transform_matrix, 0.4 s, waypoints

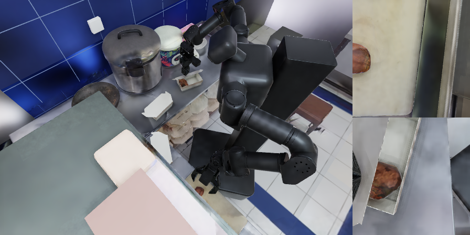R 299 -351 133, 0 0 -100, 60 80 0, 0. L 47 464 111, 21 44 -87, 90 -43 1, 95. Camera 121 708 1194, 12 -52 -84, -97 -23 0
right matrix: -0.801 0.599 0.004 0.299 0.599 0.801 0.000 -0.351 -0.003 0.002 -1.000 0.133; gripper: 0.000
left matrix: 0.369 0.905 0.212 0.047 0.791 -0.426 0.439 0.464 0.487 0.005 -0.873 0.111; gripper: 0.095

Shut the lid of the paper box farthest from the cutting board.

right matrix: -0.804 0.594 -0.003 0.289 0.594 0.804 -0.001 -0.340 0.001 -0.003 -1.000 0.111
left matrix: 0.369 0.905 0.211 0.046 0.792 -0.425 0.439 0.464 0.487 0.005 -0.874 0.111
